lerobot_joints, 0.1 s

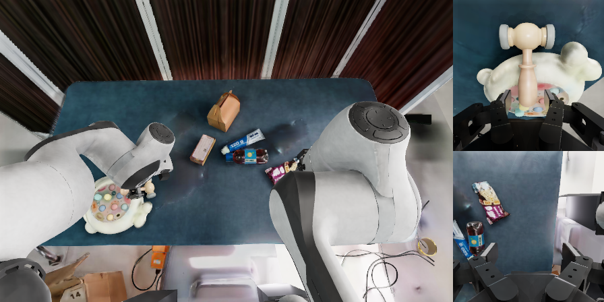R joints 0 -40 0 -152 0 112 46, 332 -248 309, 0 0 -100, -100 1 0, 85. L joints -7 12 -4 -137 38 124 -13, 426 266 90, -17 54 -82, -95 -31 -1, 46. Camera 190 -58 892, 40 -2 -92, -5 -100 -1
{"right_j1.pos": 0.0, "right_j2.pos": -40.5, "right_j3.pos": 0.0, "right_j4.pos": -152.4, "right_j5.pos": 0.2, "right_j6.pos": 111.7, "right_j7.pos": 45.7, "right_grip.pos": 100, "left_j1.pos": -6.7, "left_j2.pos": 11.9, "left_j3.pos": -4.3, "left_j4.pos": -137.3, "left_j5.pos": 38.0, "left_j6.pos": 124.0, "left_j7.pos": -13.2, "left_grip.pos": 54}

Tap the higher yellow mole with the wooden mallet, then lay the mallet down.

{"right_j1.pos": 0.0, "right_j2.pos": -40.5, "right_j3.pos": 0.0, "right_j4.pos": -152.4, "right_j5.pos": 0.2, "right_j6.pos": 111.7, "right_j7.pos": 45.7, "right_grip.pos": 100, "left_j1.pos": -6.3, "left_j2.pos": 12.8, "left_j3.pos": -3.8, "left_j4.pos": -137.5, "left_j5.pos": 38.9, "left_j6.pos": 125.3, "left_j7.pos": -13.6, "left_grip.pos": 54}
